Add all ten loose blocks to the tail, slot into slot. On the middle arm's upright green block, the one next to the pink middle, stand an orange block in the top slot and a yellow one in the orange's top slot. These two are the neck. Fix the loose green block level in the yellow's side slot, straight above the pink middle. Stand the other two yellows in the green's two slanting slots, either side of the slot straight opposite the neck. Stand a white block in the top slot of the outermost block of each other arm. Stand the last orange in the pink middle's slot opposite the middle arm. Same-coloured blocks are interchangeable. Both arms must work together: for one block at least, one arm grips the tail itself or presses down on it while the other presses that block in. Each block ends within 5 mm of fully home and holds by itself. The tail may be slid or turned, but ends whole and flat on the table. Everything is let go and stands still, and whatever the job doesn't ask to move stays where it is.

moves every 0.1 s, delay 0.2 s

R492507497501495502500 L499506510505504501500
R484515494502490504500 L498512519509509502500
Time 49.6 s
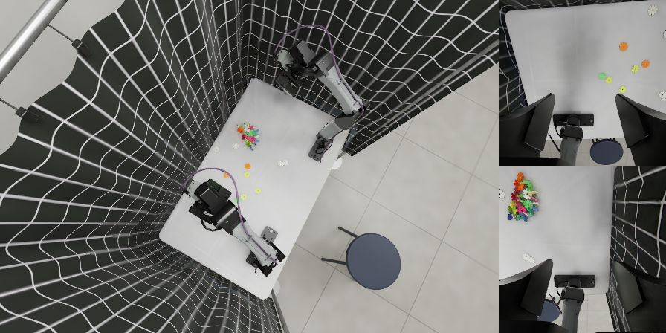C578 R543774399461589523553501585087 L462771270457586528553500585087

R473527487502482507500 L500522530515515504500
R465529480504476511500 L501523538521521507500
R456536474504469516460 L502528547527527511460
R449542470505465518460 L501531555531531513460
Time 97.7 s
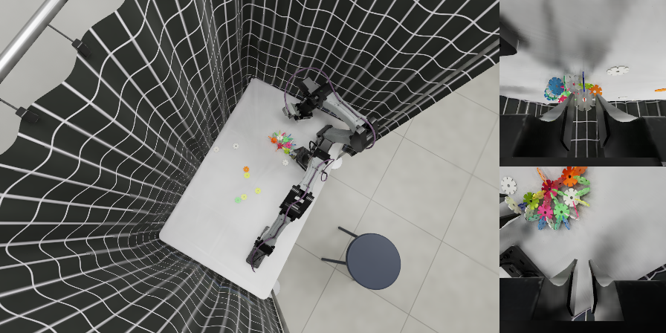C578 R558819374452585476461504592015 L555839337469592523436498423030

L499523490493501501490
L497510497497500502490
L496497503502500503490
L496497503502500503490
L497499502501500503490
L497499502
L497499502
L497499502
L497499502
L497499502
L498499502
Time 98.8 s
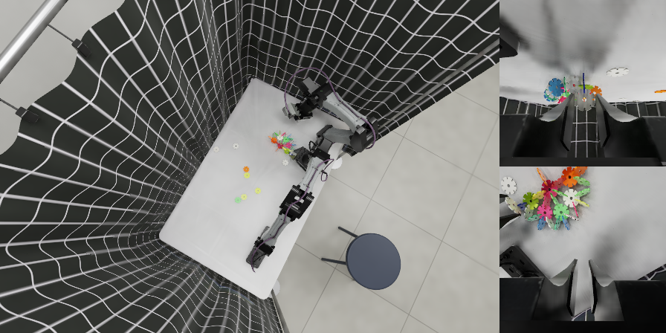C578 R558819374452585476461504592015 L555839337469592523436498423030

L498500501
hold
L499502500
L500502499
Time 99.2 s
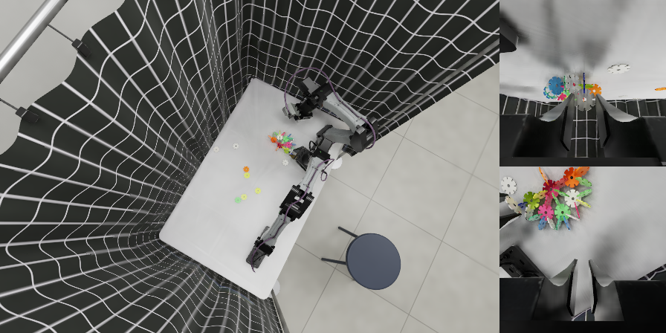C578 R558819374452585476461504592015 L554838337468592524436498423030

L500503499
L499504498
L499504498
L499504498
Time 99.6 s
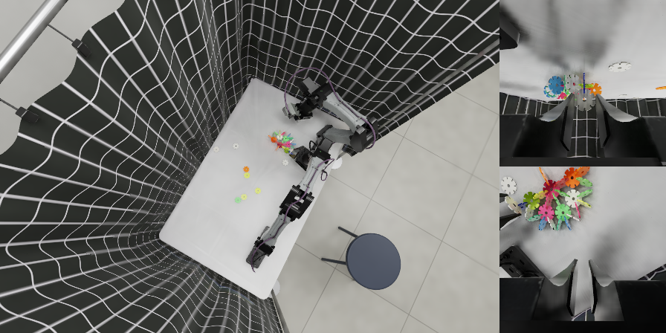C578 R558819374452585476461504592015 L554837337468591525436498423030

L499504499
L500504499
L500504499
L500504499
L500504499
L500504499
L500503499
L500503500
L500502500
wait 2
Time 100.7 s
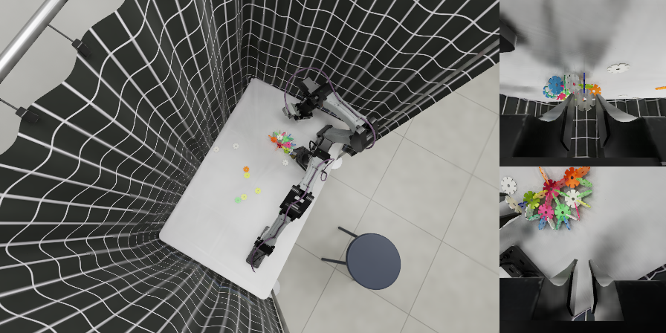C578 R558819374452585476461504592015 L554838337467591524436497423030

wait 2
L501509495497500499490
L502518490493501498490
L504530483488500497490
L505541475484500495490
L505545473482500495490
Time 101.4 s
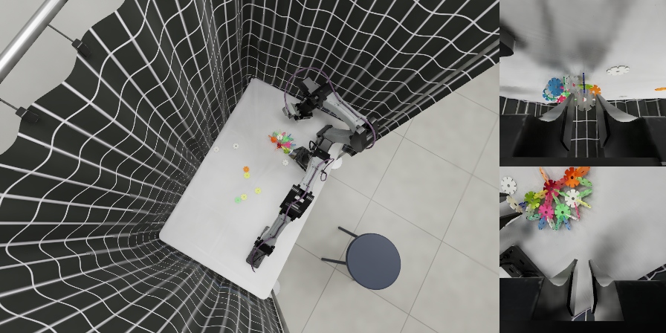C578 R558819374452585476461504592015 L554839337467592523436497423030

L505551468480500495490
L506557463478500494490
L506555464478500494490
L505555464478500494490
